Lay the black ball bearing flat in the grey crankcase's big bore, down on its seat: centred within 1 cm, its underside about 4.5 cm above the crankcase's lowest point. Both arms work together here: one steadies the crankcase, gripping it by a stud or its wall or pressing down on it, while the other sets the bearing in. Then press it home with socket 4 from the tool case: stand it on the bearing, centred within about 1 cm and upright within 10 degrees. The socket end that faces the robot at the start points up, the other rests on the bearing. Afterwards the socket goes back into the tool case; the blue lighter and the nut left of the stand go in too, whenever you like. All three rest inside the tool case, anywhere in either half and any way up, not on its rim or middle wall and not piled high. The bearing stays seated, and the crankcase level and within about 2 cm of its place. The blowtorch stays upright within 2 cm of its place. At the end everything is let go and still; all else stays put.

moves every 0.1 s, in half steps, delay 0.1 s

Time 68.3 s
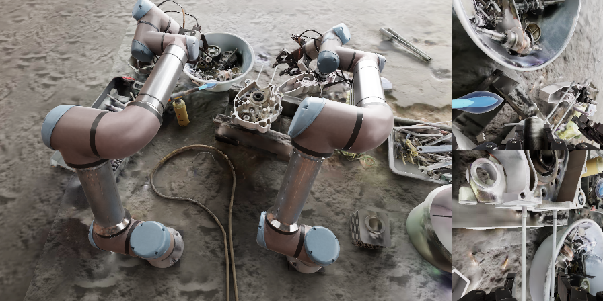C561 R557701469437575523430433526050 L477675457565575512563437546024

L340660547557524525490
L315676542562526533490
L352640529548522526490
L339646516550522532490
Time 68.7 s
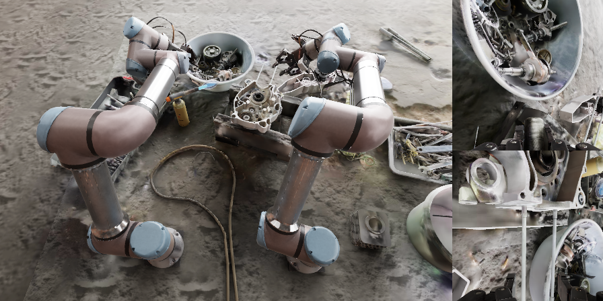C561 R557701469437575523430433526050 L460692463559577524573436525024

L327652505552524536490
L305664490557528544490
L342632488545522535490
L335634474545524540490
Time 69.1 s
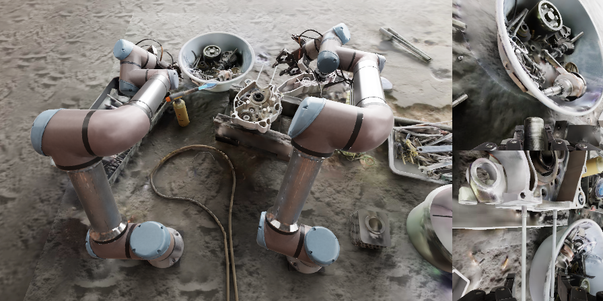C561 R557701469437575523430433526050 L439710465551578535583444504024

L332630461543524544490
L324634450543526548490
L324630438543526551490
L336618430538524551490
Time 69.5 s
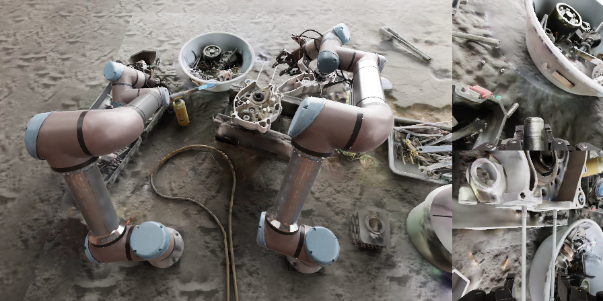C561 R557701469437575523430433526050 L419725461541579546591461486024

L357600431532520546490
L383580438525516539490
L415558450517512530490
L445540467510508520490
